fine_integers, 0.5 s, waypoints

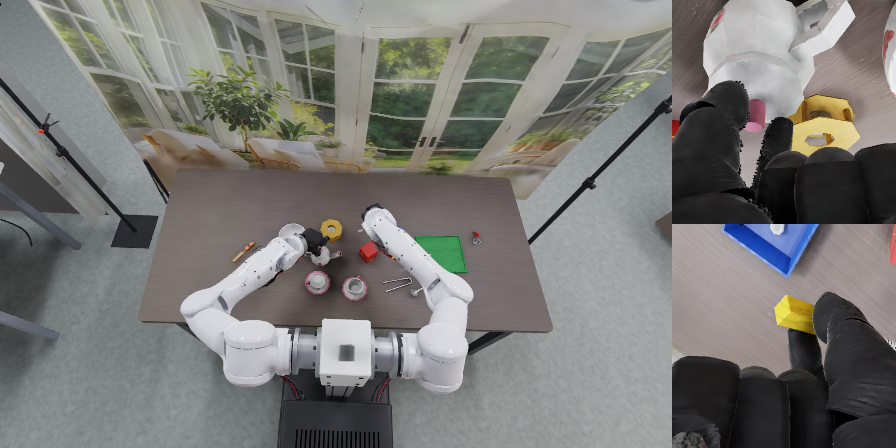R 562 -126 129, -14 8 -99, -98 10 15, 9, tips 17 -131 190, 17 -154 185, -3 -123 118, 10 -123 107, 24 -121 99. L 474 88 83, -16 -40 -90, 98 -18 -10, 25, tips -22 123 196, -20 157 194, -28 122 116, -12 121 111, 6 120 103. Camera -155 36 1408, 49 -1 -87, 2 -100 2
56201,-12644,12883,20604,-22973,-2414,909,1688,-13135,19048,1712,-15396,18550,-256,-12300,11848,998,-12338,10745,2356,-12052,9924,47424,8849,8288,21885,18709,-5838,2531,-2160,12340,19604,-2001,15715,19437,-2752,12239,11644,-1187,12064,11131,614,11957,10343

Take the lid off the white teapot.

56202,-12646,12885,20603,-22976,-2410,0,1652,-13173,19045,1685,-15473,18602,-256,-12300,11848,998,-12338,10745,2356,-12052,9924,47244,8321,7995,21942,18727,-5812,0,-1455,13013,19265,-1599,14901,18981,-2752,12239,11644,-1187,12064,11131,615,11956,10344
